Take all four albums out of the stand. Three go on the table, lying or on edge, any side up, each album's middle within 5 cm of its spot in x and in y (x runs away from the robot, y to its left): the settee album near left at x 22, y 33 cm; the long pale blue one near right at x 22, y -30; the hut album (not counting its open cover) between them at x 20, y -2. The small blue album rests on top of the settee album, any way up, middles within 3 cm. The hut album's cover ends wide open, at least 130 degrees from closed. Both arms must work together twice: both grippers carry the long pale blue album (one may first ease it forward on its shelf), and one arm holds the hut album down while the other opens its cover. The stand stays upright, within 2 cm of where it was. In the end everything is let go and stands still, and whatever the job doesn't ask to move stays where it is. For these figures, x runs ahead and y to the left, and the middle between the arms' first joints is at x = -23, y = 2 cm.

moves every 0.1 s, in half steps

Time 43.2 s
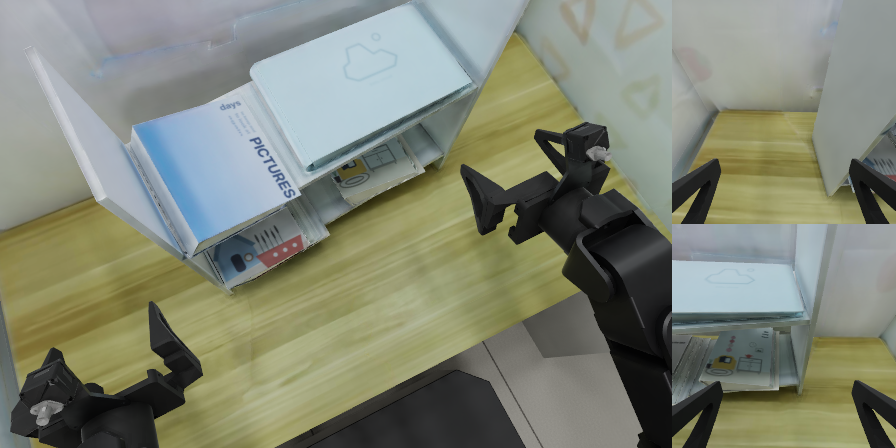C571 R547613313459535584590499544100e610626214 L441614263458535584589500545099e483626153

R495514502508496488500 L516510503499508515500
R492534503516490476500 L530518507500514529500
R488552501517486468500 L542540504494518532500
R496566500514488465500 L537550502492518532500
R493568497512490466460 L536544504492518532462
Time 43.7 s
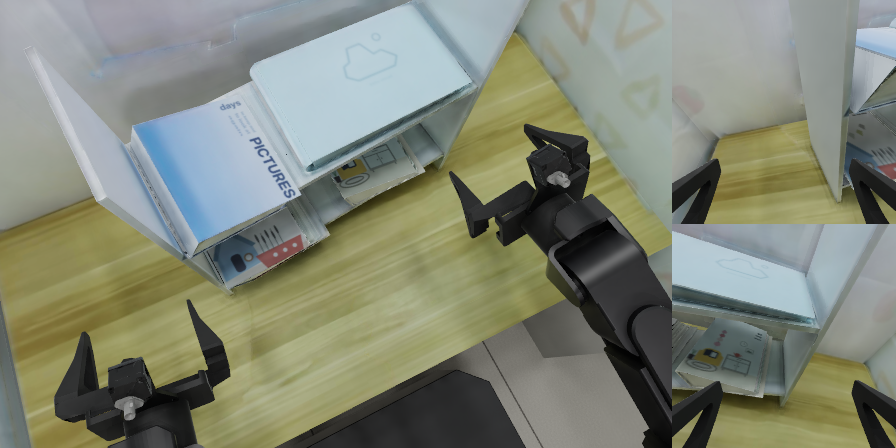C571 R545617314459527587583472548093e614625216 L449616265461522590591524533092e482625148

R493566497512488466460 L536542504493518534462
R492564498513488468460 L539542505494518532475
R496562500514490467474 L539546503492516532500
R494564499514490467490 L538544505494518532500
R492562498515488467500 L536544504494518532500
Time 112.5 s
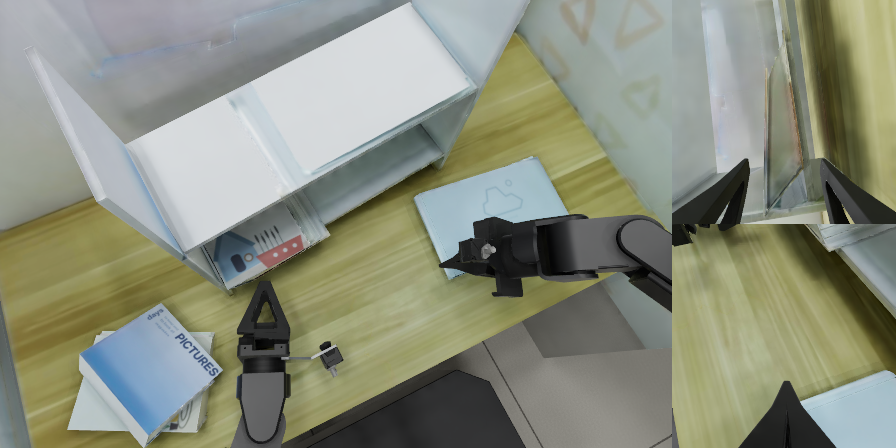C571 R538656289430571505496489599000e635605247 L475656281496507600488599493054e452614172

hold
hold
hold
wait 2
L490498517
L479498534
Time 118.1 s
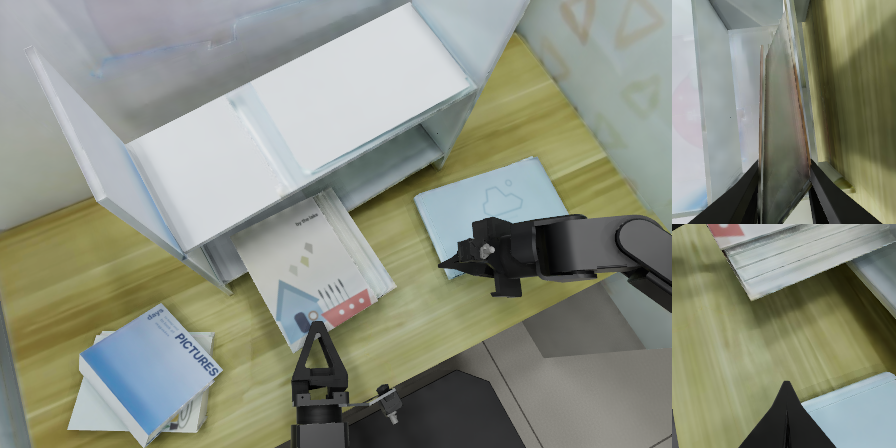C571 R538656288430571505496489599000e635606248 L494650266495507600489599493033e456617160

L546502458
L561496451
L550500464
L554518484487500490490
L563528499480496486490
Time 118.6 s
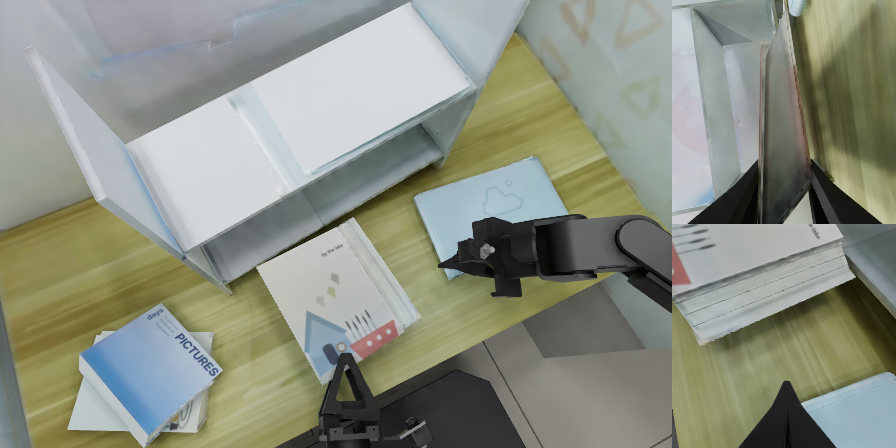C571 R538656288430571505496489599000e635606248 L503654257494514599488598486033e459618155

L559510506487496485490
L556508526489500481490
L538528538482500483490
L521540536487498490490
L502534538
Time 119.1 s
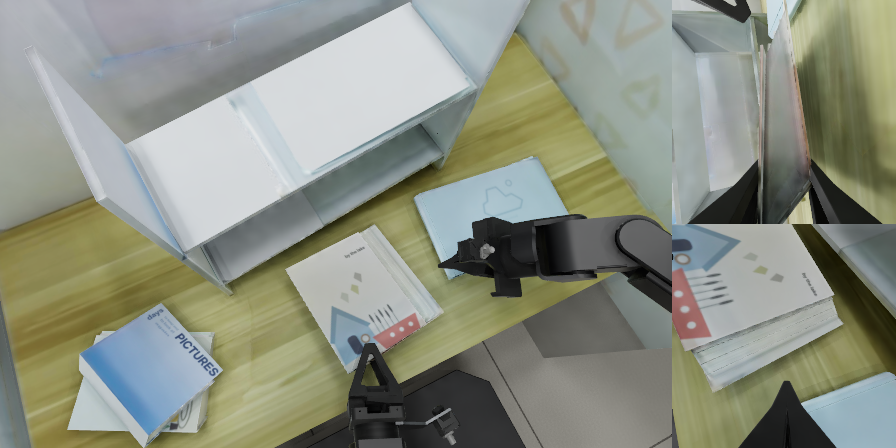C571 R538656288430571505496489599000e635606248 L512659261496525597499597475033e465621158

L493524528500498500526
L494518517497498501526
L500506513498498499524
L501506512498498499505
L501506512
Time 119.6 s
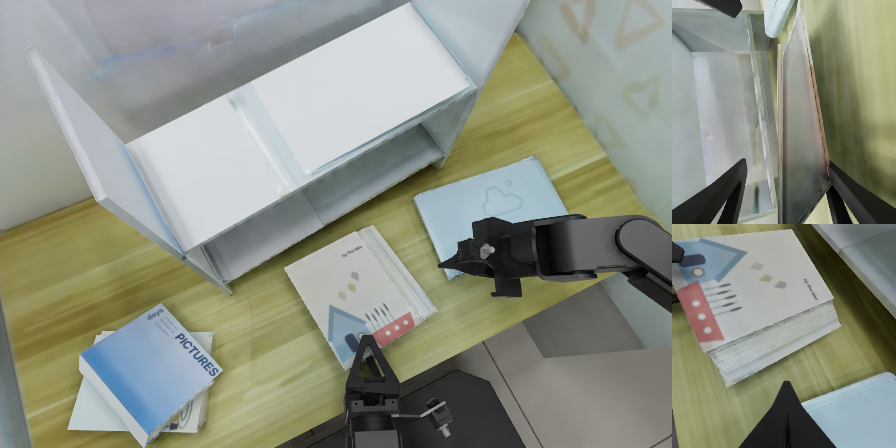C571 R538656288430571505496489599000e635606248 L511661262496525597498597475058e466622160

L501506512
L502504510
R485510504 L504518511486496498500
R469522510 L502532510473494496500
R448534513 L509518500478496494500
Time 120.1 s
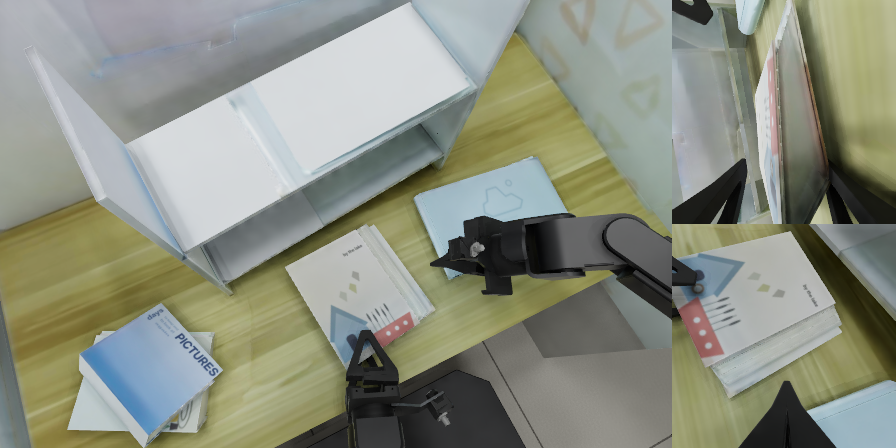C571 R534659290429570505496489599000e631607249 L511667263493538592500593462058e468622162

R442540515 L512504488485498495500
R448544515 L520494472494500495500
R459544516 L525492456
R480544510 L542494462513494500496
R493540506 L553496472521488503500
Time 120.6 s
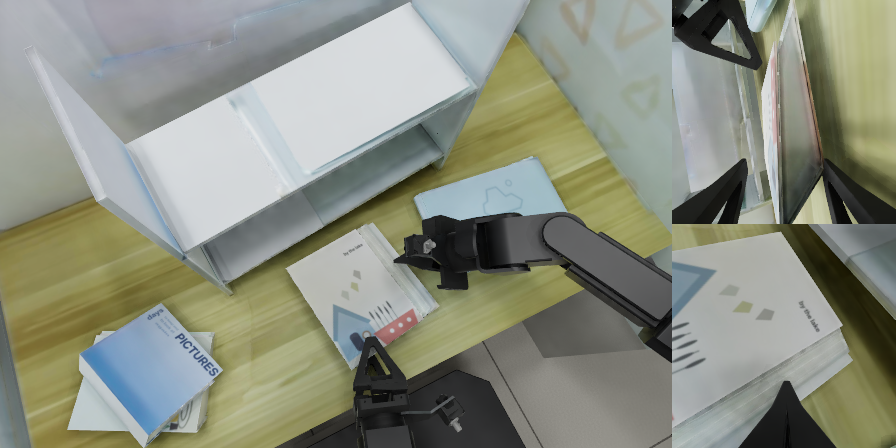C571 R523666293428570505496490599000e620611253 L513663261490535593503594465057e469623160

R503528499 L553514481509492500500
R503516499 L552516487506496501500
L536508490512494503500
L538510494510494502500
R501504498 L541508493506496501500
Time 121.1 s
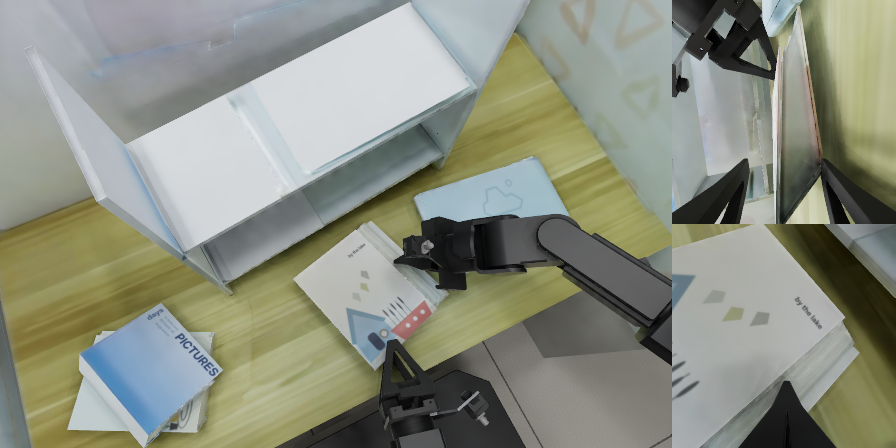C571 R524669293429570505497490599000e619611253 L520664261480523595504597477054e480626161

R500504496 L537506493504498500500
R500504496 L523504498
R498502495 L517504501
R498502495 L509502504503502499500
R497502496 L508502506
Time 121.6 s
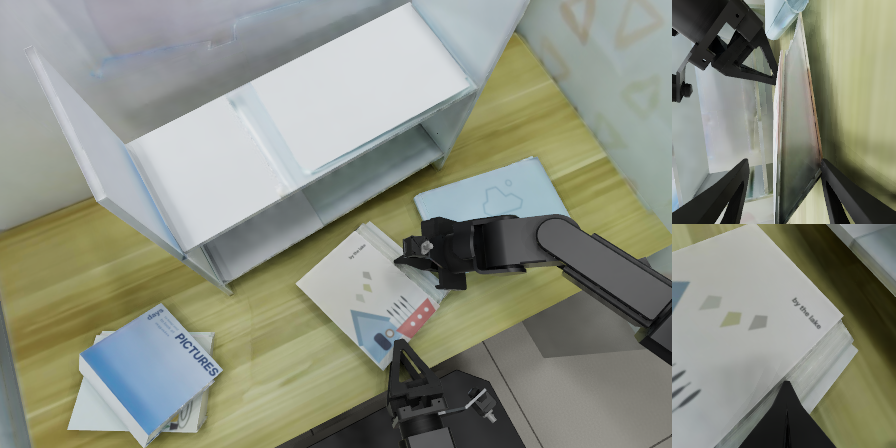C571 R524669293429571505497489599000e619611253 L523665261479521595504598479054e483627162

R499502497 L508500506
L508496506
L509496504
L509494504
L509494504
L507494503
L505496504
L503496504
L503496504
L504496502
L504496502
L504496502
L504496502
L502496501
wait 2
L491502500496500498500
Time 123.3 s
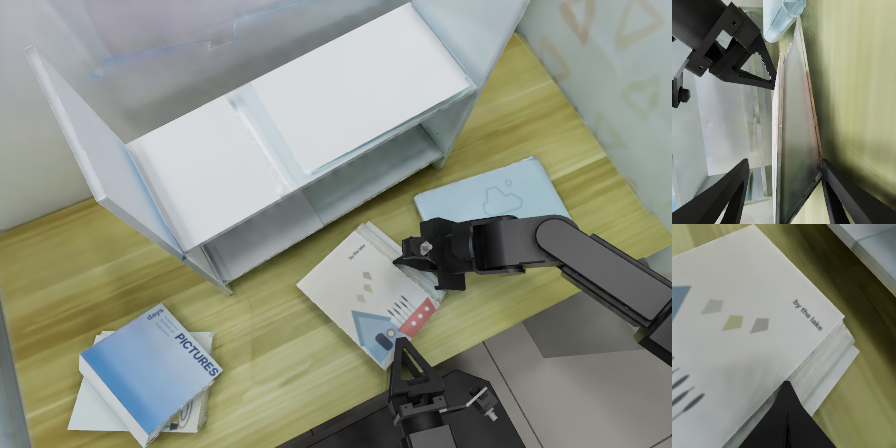C571 R523669293429570505497490599000e618611253 L523665262479522595504598479054e483627163

L479508501492500498500
L467506500488500497500
L455506497487498498500
L447502495491498500500
L443504493493496501500
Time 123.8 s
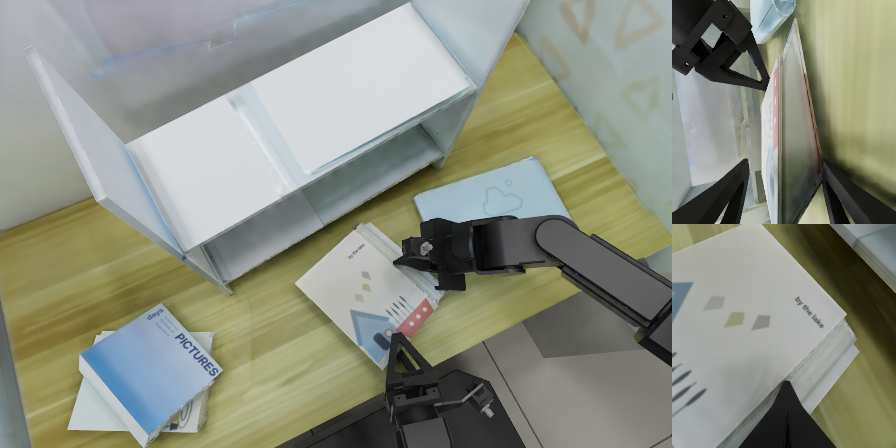C571 R524670293429571505496490599000e618611253 L522666263482531593508595470054e481626163

L448504493492496503500
L460506492495498502500
R499496502 L462506491495498502500
L458508491492496503500
R499496502 L454508489492498503500
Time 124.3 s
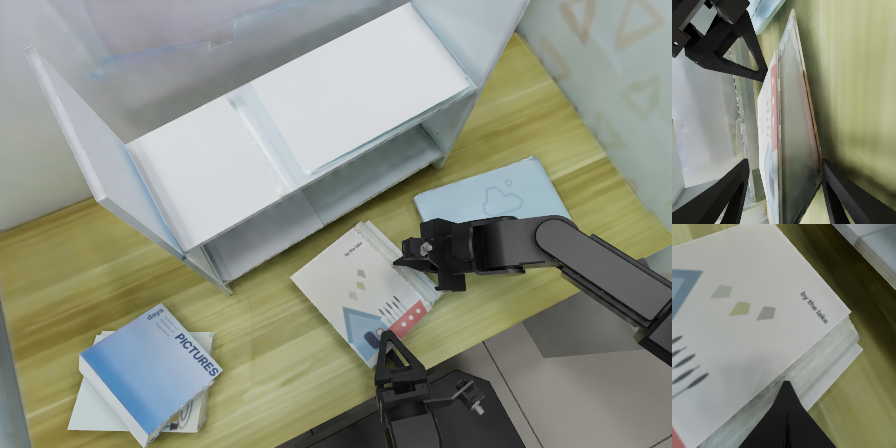C571 R524670293429571505496490599000e618611253 L519666263482535592509594466054e479626162

L452510489492498503500
L457510488494496504500
L466510488
L472510489
L473512487
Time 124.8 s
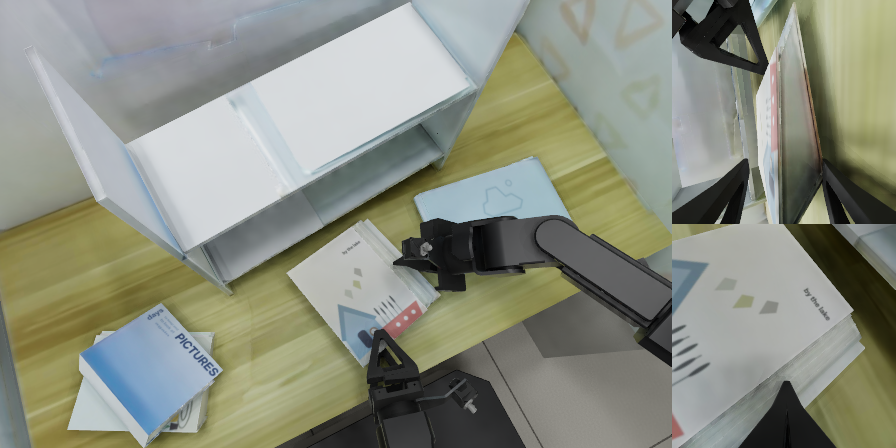C571 R524670293429571505496490599000e618611253 L516666264482537591509593464054e477625162

L473512487
L476512489
L487510490
L496506494
L501506494
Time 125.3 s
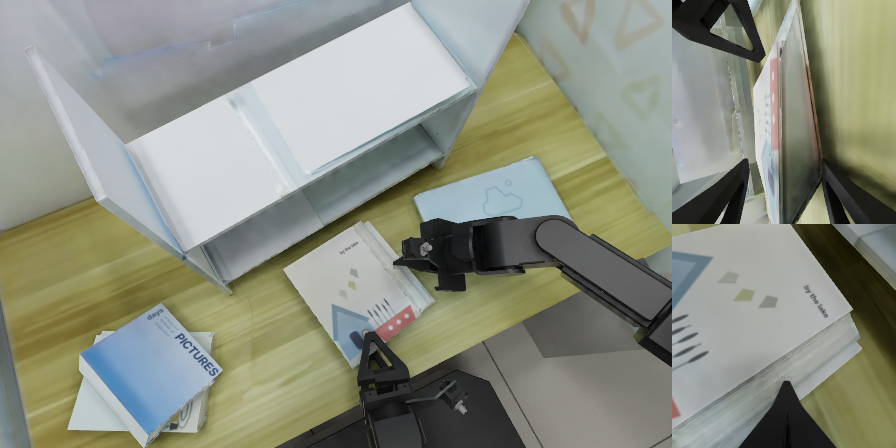C571 R524670293429571505496490599000e618611253 L513667263481537591508593464054e475625161

L499504497
L499504497
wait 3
R497506501500498500500
R496514503500496500500
R501518503
R500518500
R497514496
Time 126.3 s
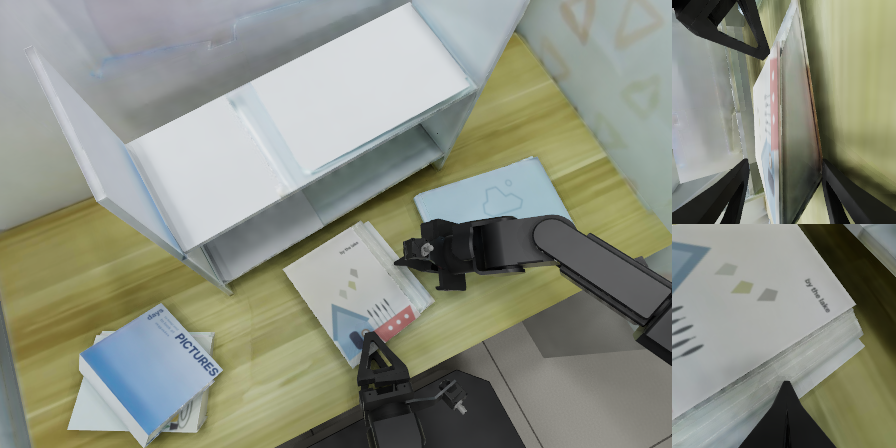C571 R524672293429570504495490599000e618611254 L513667263481537591508593464054e475625161

R497516496
R498518495
R498520495
R498514495 L502500487496502498500
R498512495 L502500477492500498500
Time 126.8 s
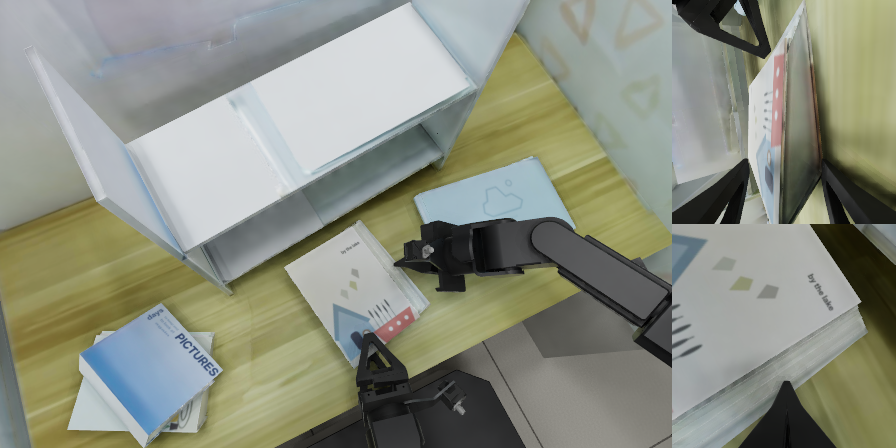C571 R524673293428570504495489599000e618611254 L513667262481538590508592463054e475625161

R496510494 L505496467490500498500
R498510495 L513490468494500495500
R496510494 L530486479504498497500
R496510494 L544488486511494501500
R496510494 L563490499518494504500
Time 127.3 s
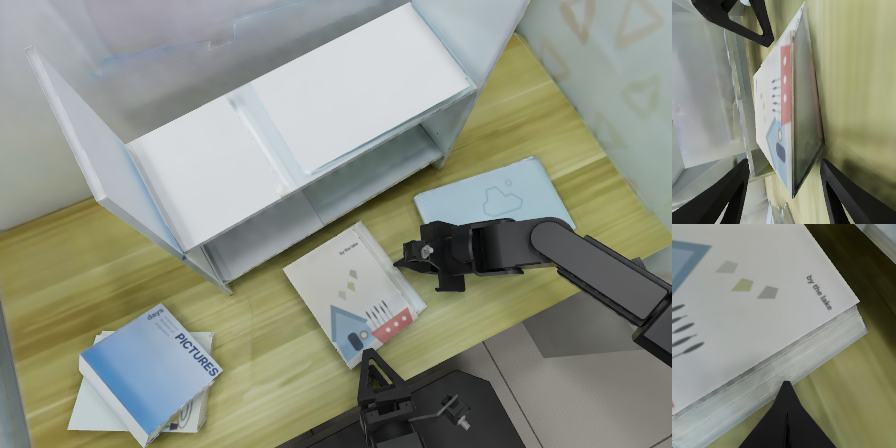C571 R524673293428570504495489599000e618611254 L513664257475535590508594466054e476625157

R498508495 L578500508517498501500
R500508496 L567510507509500500500
R501508494 L546512506508502502500
R501508494 L537508511509502504500
R501508494 L542506515509502504500
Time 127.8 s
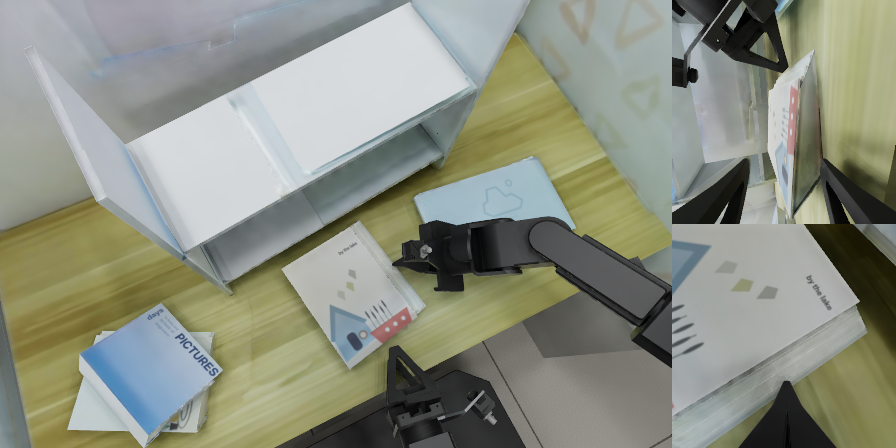C571 R524673293429570504495489599000e617611254 L521664259473525593507597476054e484627160

R501508494 L543500516508504502500
R501508494 L533500514504504500500
R501508494 L518498517
R501508494 L513496519
R501508494 L511494523
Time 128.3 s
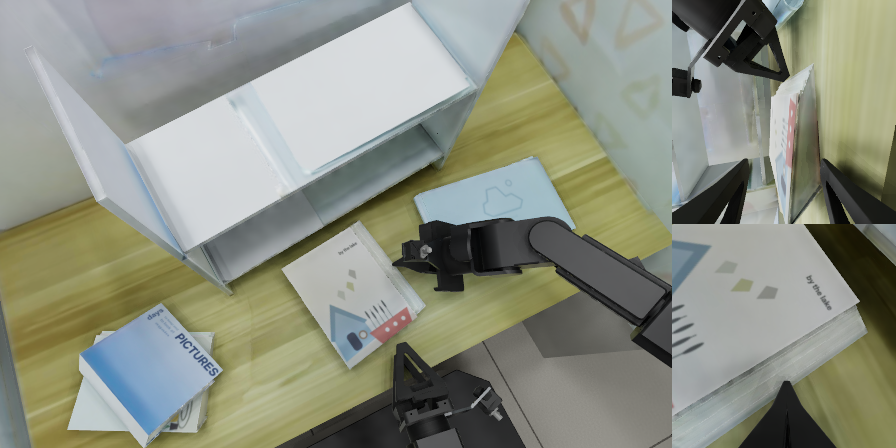C571 R524673293429570504495489599000e617611254 L523665260473521594505598479054e486627162

R501508494 L509494524
R501508494 L511496519
R501508494 L514496513
R501508494 L515496509
R501508494 L515496509
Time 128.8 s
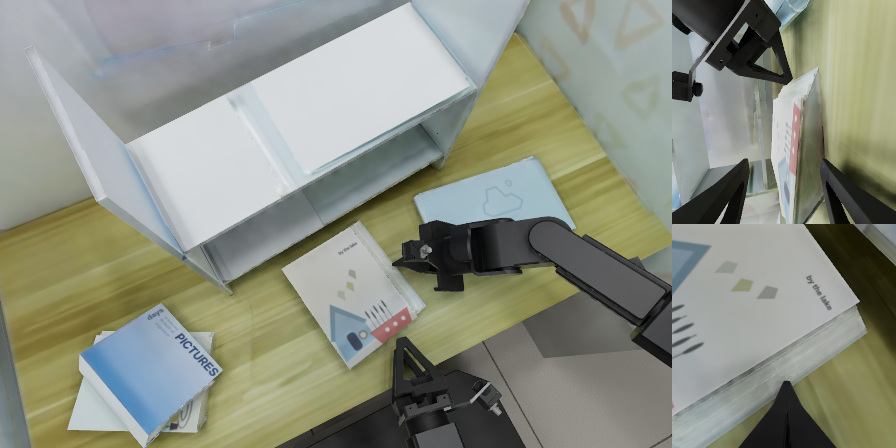C571 R524673293429570504495489599000e617611254 L524665262474521594505598480054e486627164

R501508494 L512496508
R501508494 L506500505
R501508494
R501508494
R501508494
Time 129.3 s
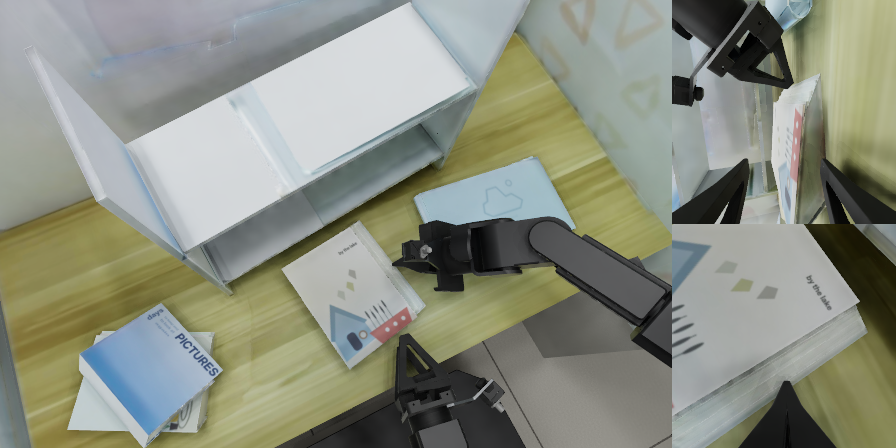C571 R524673293429570504495489599000e617611254 L525665263474521594506598480054e487627164

R501508494
R501508494
R501508494
R501508494
R498494499 L496500505
R496482505496502498500 L489502508
R490482502 L488502512501502503500
R487484500 L486504511
R487488498 L485504508
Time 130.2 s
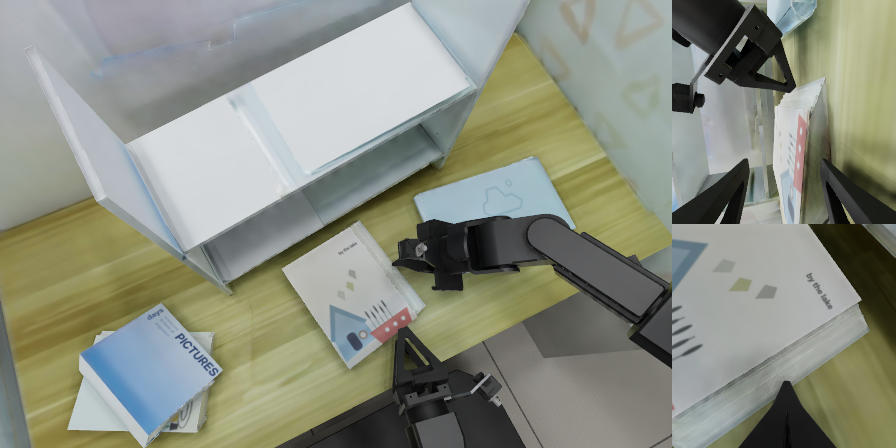C571 R524673293431572503495491599000e617611254 L524664265476520595505598480054e486627166

R488492497 L485506504
R495496497 L487504505
R504502500 L487504505
R505506498 L486502507
R506510496 L488502507
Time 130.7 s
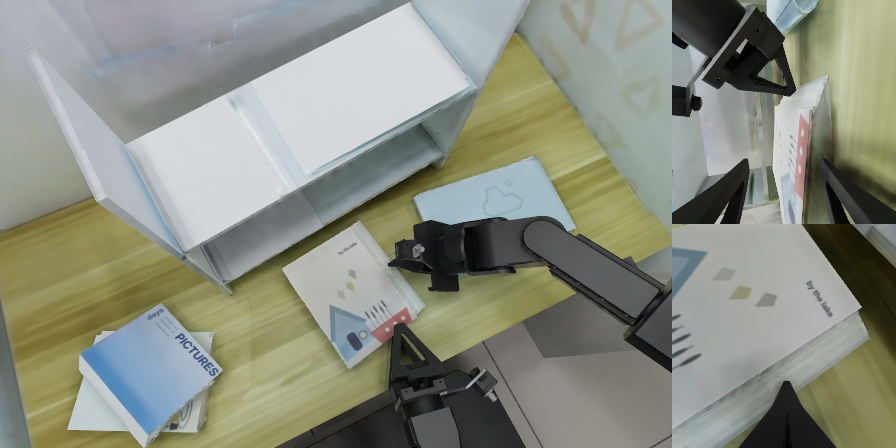C571 R522673293429571504495490599000e616611254 L523665267476520595505598480054e486627167

R505506494 L489502504499500502495
R505506494 L491504500497500501495
R505506494 L492502498
R505506494 L491498500
R505506494 L491498500
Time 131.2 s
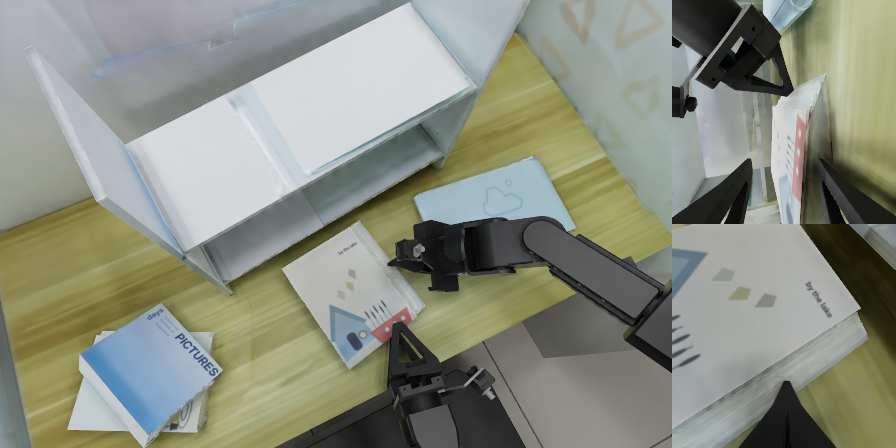C571 R522673293429570504495490599000e616611254 L522665267476522595505598479049e485627168

R505506494 L494498499
R505506494 L494492499504498502500
R505506494 L497482501
R505506494 L498474504505500503500
R505504494 L500464504508500502500
R505504494 L497460507513500502500
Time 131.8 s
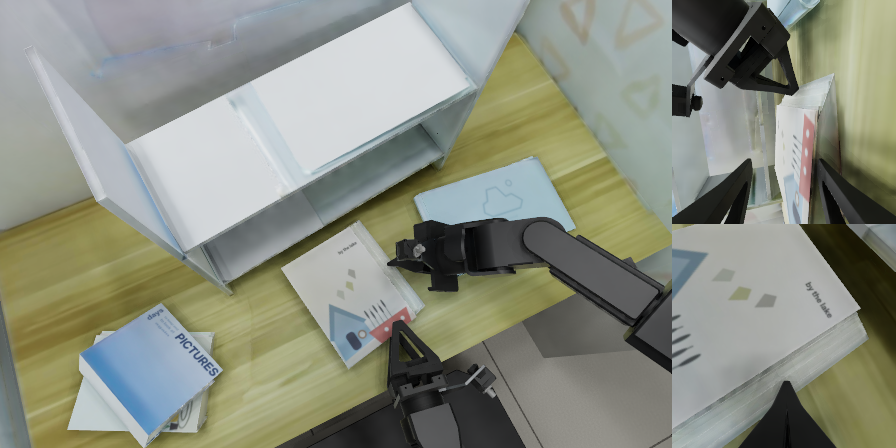C571 R522673293429570504496490599000e616611254 L522664268475521594504598479049e485627168

R505504494 L495460506513502502500
R505504494 L493468506510502502500
R504504495 L488480503508498497500
R504504495 L487484500508496493500
R504504495 L485484499507494490500
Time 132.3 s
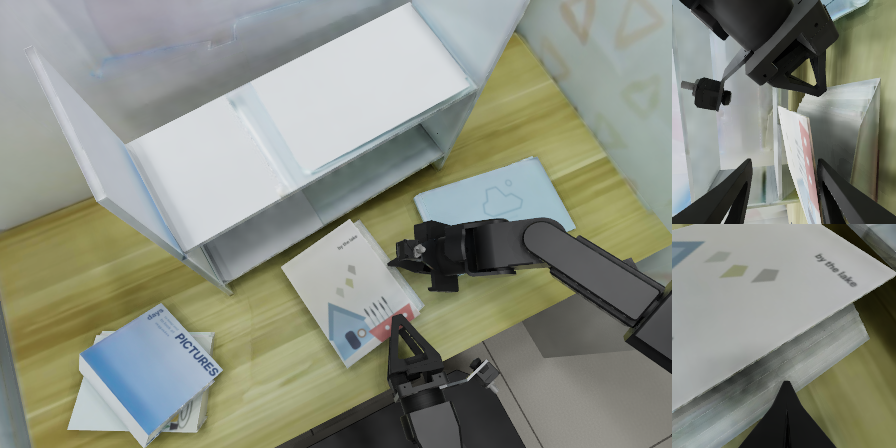C571 R522673293429570505496490599000e616611254 L521657270474513596508599488049e485627168

R504504495 L487486498505494489500
R504504495 L491488496504494491500
R504504495 L497492496503498495500
R504504495 L502494496
R504504495 L502496496
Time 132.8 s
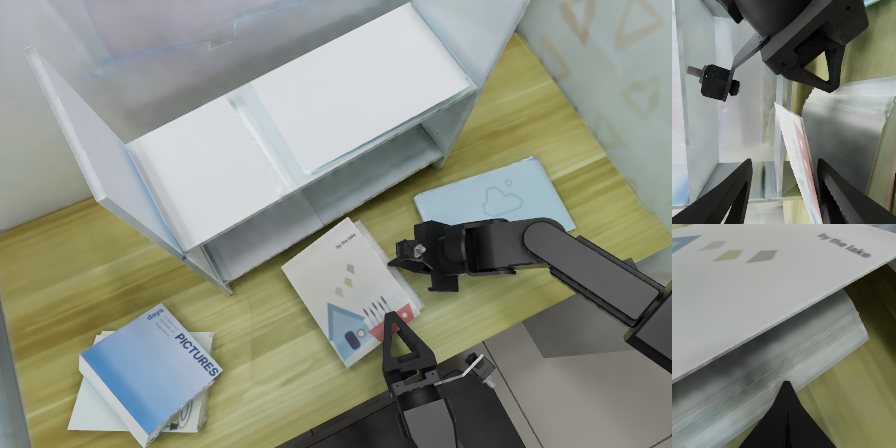C571 R522673293429570505496490599000e616611254 L519655270472512595512599491049e485627168

R504504495 L502496496
R504504495 L502496496
R504504495 L502498496
R504504495 L502498496
R504504495 L500502496
R504504495 L500502496
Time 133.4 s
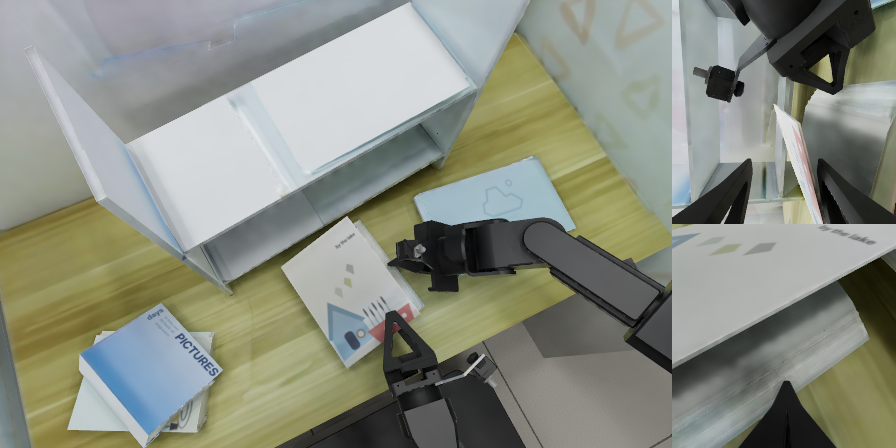C571 R522673293429570505496490599000e616611254 L519654270472512595513599492049e485627168

R504504495 L500502496
R504504495 L499504497
R504504495
R504504495 L498504499
R504504495 L498502499
R505508494 L490496493505496485486
R505510494 L482488487510494469486
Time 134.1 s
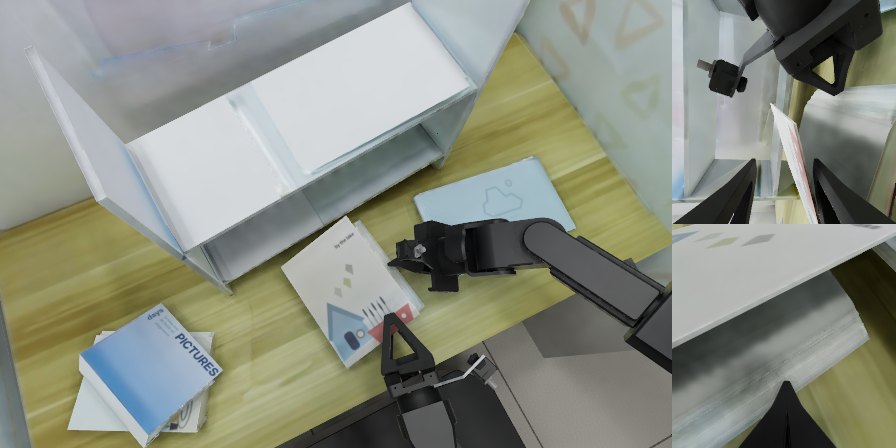C571 R522673293428570505496490599000e616611254 L519654270471512595522597494039e485627166

R505510494 L477484483510494465493
R505510494 L477480483512494466500
R505510494 L476476484514492467495
R505510494 L476478484513492464495
R505510494 L477476483513492464500
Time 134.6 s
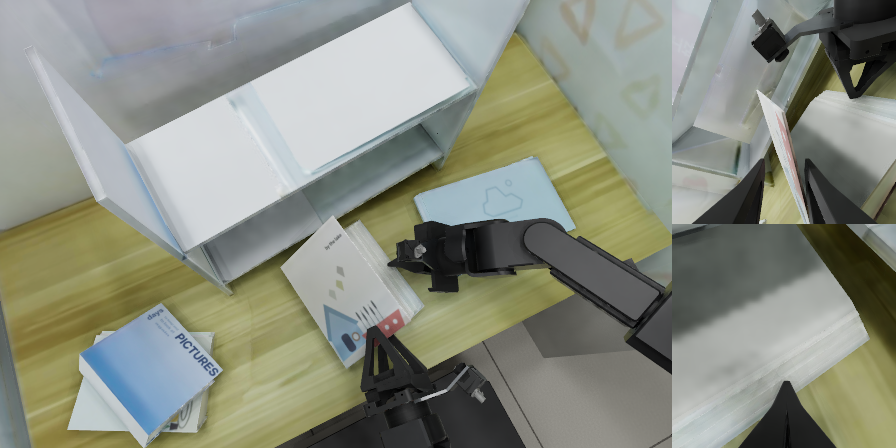C571 R522673293428569505496490599000e616611253 L513650266470513594553585505030e486627160

R505510494 L475474482514490467500
R505510494 L475476484514490467500
R505510494 L475480484514492467500
R505510494 L474482481514492467500
R505510494 L472484480514492467500
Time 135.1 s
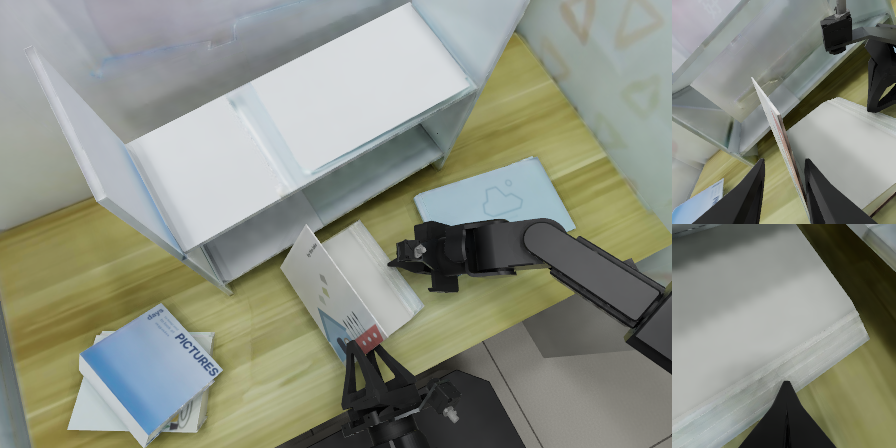C571 R522673293428569505496490599000e616611253 L508647262467513593575564517030e486627154

R505510494 L472486480514492467500
R505510494 L472488480515494467500
R505510494 L470490479516494466500
R505510494 L469494477514492467500
R505510494 L469496477514492467500
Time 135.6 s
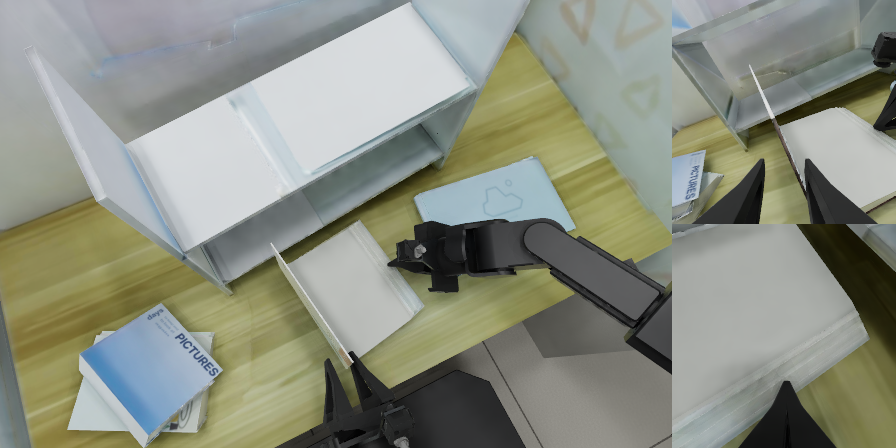C571 R522673293428569505496490599000e616611253 L501646257465513593590533529030e485625148

R505510494 L469498477516494466500
R505510494 L469502477515496467500
R505510494 L467508476513496468500
R505510494 L469512477514494467505
R505510494 L469516477515494467505
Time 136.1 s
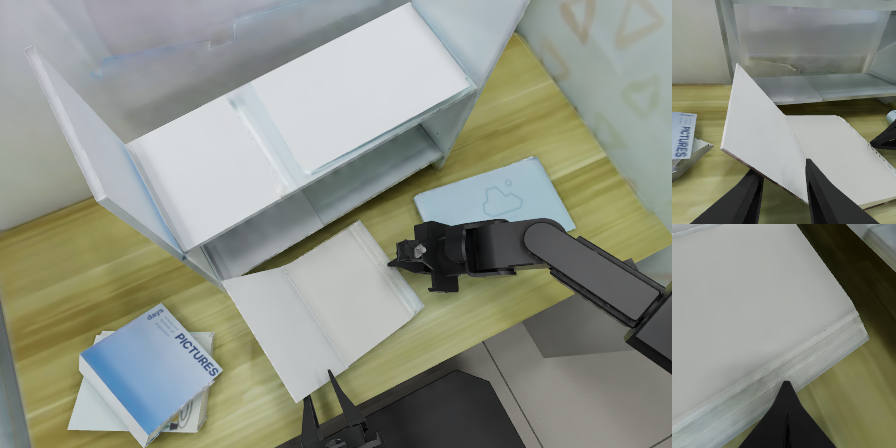C571 R522673293428569505496490599000e616611253 L494649251465513593594497535031e484623140

R505510494 L472524476514494467510
R505510494 L470530475513494468508
R505510494 L475536477510496474500
R505510494 L481542480505498480500
R505510494 L485546480501498485500
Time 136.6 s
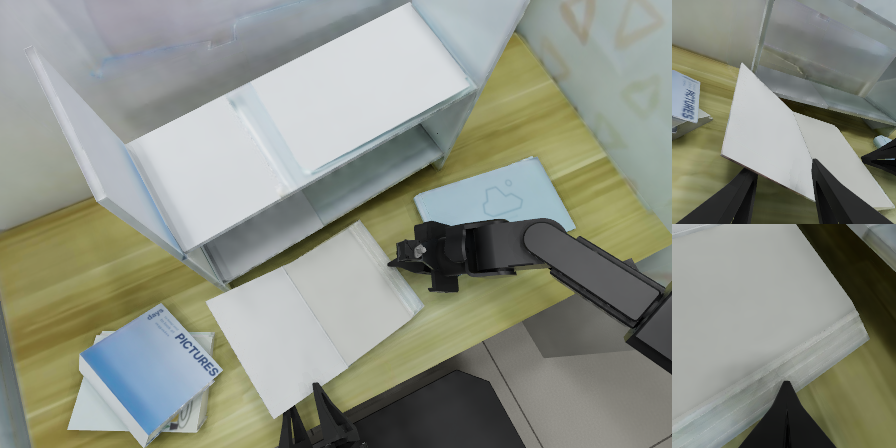C571 R522673293428569505496490599000e616611253 L488654246465511593586464536041e484621134

R505510494 L491538482501498489500
R505510494 L496532485499498493500
R505510494 L498530486
R505510494 L502528486497500496500
R505510494 L502528487
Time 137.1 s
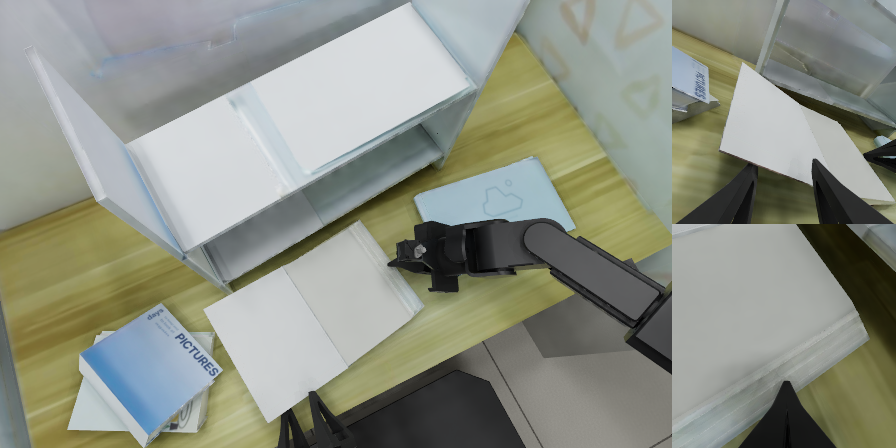C571 R522673293428569505496490599000e616611253 L487658244465511593583459536041e484621132

R505510494 L502528487497500496500
R505510494 L500528487498500495500
R505510494 L501524489
R505510494 L500518491
R505510494 L500512496
